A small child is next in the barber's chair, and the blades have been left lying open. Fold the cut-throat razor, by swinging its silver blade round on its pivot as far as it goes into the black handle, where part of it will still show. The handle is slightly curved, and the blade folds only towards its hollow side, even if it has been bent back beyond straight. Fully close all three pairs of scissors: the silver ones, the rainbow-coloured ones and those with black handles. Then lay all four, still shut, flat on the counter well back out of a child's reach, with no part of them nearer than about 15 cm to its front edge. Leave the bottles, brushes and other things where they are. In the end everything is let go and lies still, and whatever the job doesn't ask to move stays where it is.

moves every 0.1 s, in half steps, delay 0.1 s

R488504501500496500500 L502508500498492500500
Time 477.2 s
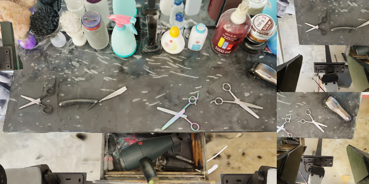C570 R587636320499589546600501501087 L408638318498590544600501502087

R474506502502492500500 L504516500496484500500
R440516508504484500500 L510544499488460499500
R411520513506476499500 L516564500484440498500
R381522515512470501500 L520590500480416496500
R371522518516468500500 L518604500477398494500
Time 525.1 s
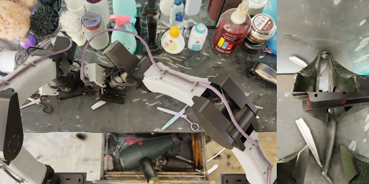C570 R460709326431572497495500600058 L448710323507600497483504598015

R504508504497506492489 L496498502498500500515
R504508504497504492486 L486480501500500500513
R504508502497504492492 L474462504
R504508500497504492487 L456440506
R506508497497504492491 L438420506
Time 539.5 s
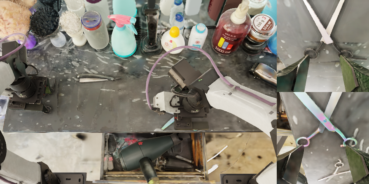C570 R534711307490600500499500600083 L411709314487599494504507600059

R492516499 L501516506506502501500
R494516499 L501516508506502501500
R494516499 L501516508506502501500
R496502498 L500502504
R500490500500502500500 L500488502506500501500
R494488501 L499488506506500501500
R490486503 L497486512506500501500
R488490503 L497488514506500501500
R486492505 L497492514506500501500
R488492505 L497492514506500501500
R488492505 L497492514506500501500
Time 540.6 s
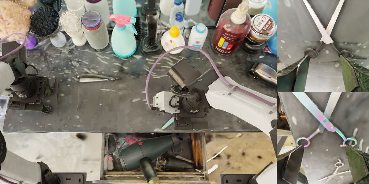C570 R534711308491600501500499600083 L411709314487599494504507600059

R488492505 L497492514506500501500
R488492505 L497492514506500501500
R488492505 L497492514506500501500
R490492503 L497492514506500501500
R494494501 L497492512506500501500
L499494510
L499496508
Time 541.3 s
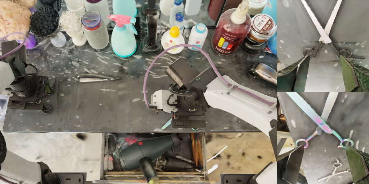C570 R532710309490599502501498600083 L411708315487599494504506600059

L499496508
L499496508
L499496506
L498496504
L500496504
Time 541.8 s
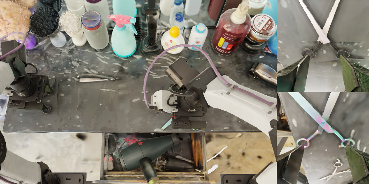C570 R532710308490600501501499600083 L411708315486599496504505600059

L500496502
L500496502
hold
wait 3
R498504502 L502502502500500500506
R498506504 L502504504500498500506
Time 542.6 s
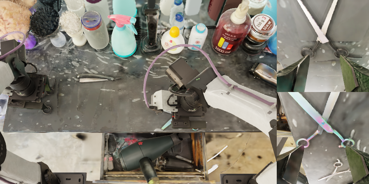C570 R532710308490600501501499600083 L411708316486599497504504600060

R498510504 L502510504
R497512506 L500514502
R497512506 L500516500
R497514506 L502520498
R497516506 L503522494
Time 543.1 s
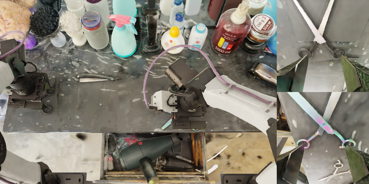C570 R532711308491600500501500600083 L410708317486599499504502600064

R497516506 L503522490
R497516506 L503522488494500499500
R498516504 L505522485494500499500
R498516504 L504522484492500499500
R498516504 L504522482492500499500
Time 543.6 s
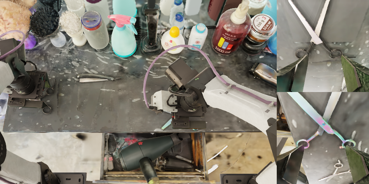C570 R532711308491600500501500600083 L410708319485599501503500600064

R498516502 L504522482492500499500
R498516502 L504520484492500499500
R498516502 L503516488494500499500
R498516502 L501508494
R498516502 L502504498
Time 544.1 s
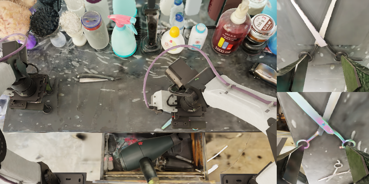C570 R532711308491600500501500600083 L410710317486599498503503600064

R498516502 L502502498
R498504502
R496494502 L502502498
R492492503 L502502498
R486492505 L502502498
R488492505 L502504498
R492492503 L502504498
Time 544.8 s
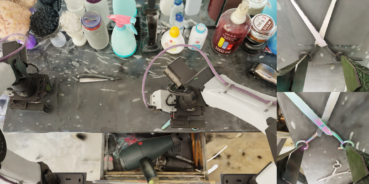C570 R531711309491600501500499600083 L410710317486599498503503600064

R498494500 L502502498
R498494500
R500494498 L502504498
R500494498 L502504498
R500494498 L502502498
R500496498 L502502498
R500496498 L502502498
R500496498 L502502498
L502502498
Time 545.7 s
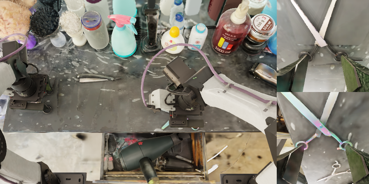C570 R531710309491600501501499600083 L410710317486599498503503600064

L502504498
R498496500 L502504498
R498496502 L502502498
R498496502 L502502498
L502504498
L502502498
L502502498
R498502500500498504500 L502504498
R498506500 L502502498
R498510500 L502502498
R498514500 L502504498
R498518500 L502502498
R498520500 L502502498
R500520498 L502504498
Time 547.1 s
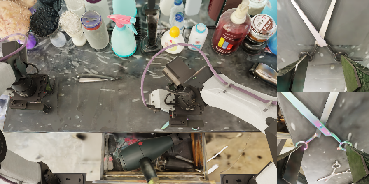C570 R530710309490600501501499600083 L410710317486599498503503600064

R502520496 L502502498
R504520496 L502502498
R502518496 L502502498
R502518496 L502504498
R502516496
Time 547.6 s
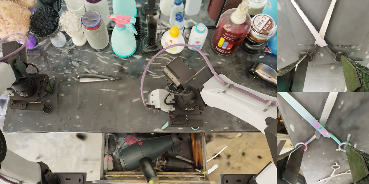C570 R530711309489599502501498600083 L410710317486599498503503600064

R502510498 L502502498
R502510496 L502502498
R502510496 L502502498
R502508496 L502502498
R502506498498500500489 L500502500
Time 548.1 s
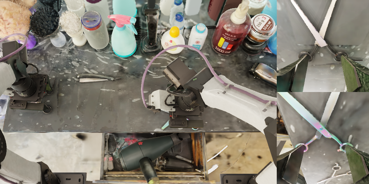C570 R530711309489599502500499600083 L410710317486599498503503600064

R500502502498500500489 L500500502
R500502500498500500480 L500500502498500500488
R498500502498500500486 L500500502498500500488
R498500502500500500479 L500500500498500500481
R498502504500500500486 L500500498498502500488
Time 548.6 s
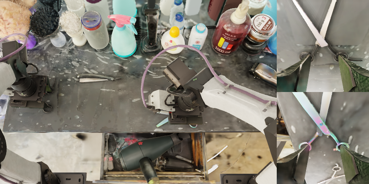C570 R530711309488599501500499600059 L410710317486599498503502600052

R498502504500500500478 L498500498498502500482
R498502502500500498486 L498500498498502500488
R498502502500500498478 L498500498496502500482
R498502502500500498486 L498500496496502500488
R500502502498500498470 L498500496496502500472
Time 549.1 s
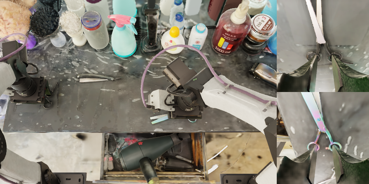C570 R529711309488599502500498600026 L410710317486599498503502600025

R500500500498500498478 L498500496496502500478
R500502500498500498485 L497500494496502500486
R502504498498500498487 L497500494496502500486
R502504498498500498487 L497500494496502500486
R502504498498500498487 L499500494
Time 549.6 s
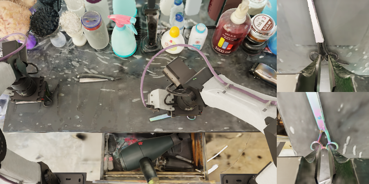C570 R529711310488599502500498600014 L410710317486599499503502600014

R502482498 L499478494
R502460498 L499456494
R502460498 L500458496
R502466498 L500464502
R504474496 L502474502
